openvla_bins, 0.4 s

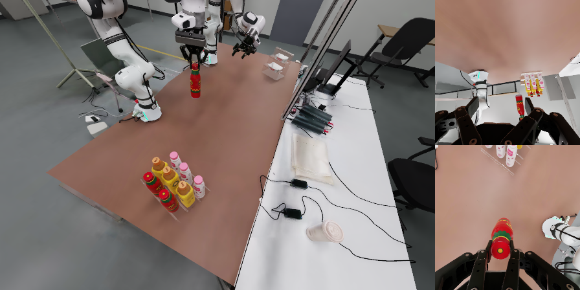R -115 -402 755, -11 59 80, -99 -12 -5, 36. L 154 -691 1153, -56 83 -2, 75 50 -44, 86. Camera 875, 6 -58 -81

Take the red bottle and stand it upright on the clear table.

169 78 189 128 128 128 0 100 154 117 122 96 120 255
